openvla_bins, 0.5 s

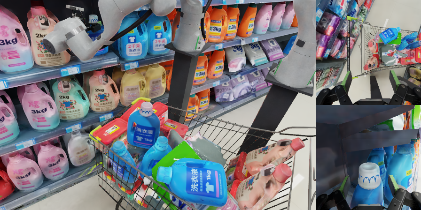R -352 -454 1092, 31 -62 72, 95 24 -20, 88. L 514 -235 455, -34 92 21, -84 -40 37, 88. Camera 1454, 8 -79 -61

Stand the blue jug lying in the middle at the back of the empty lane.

128 128 128 129 126 126 255 128 128 128 128 128 128 255
